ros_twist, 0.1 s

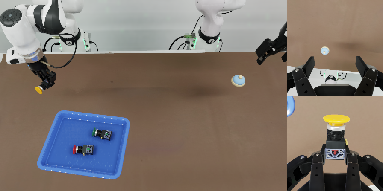R 406 -420 99, 1 0 -100, -51 -86 0, 36. L 520 430 336, -8 -2 -100, 12 -99 1, 87. Camera 1014 -17 884, -55 2 -83, 3 100 1

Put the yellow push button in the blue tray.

right_twist: {linear: {x: 0.191, y: 0.136, z: -0.004}, angular: {x: 0.00, y: 0.00, z: 0.00}}
right_gripper: {position: 0.000}
left_twist: {linear: {x: 0.000, y: 0.000, z: 0.000}, angular: {x: 0.00, y: 0.00, z: 0.00}}
left_gripper: {position: 0.087}
